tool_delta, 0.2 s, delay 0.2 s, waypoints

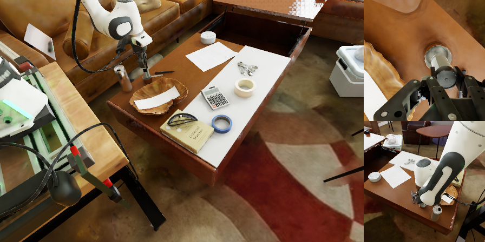R -263 616 874, -1 100 0, -2 0 100, 32. Camera 699, -7 79 61, 100 9 0

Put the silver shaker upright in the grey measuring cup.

R500500523500500499468
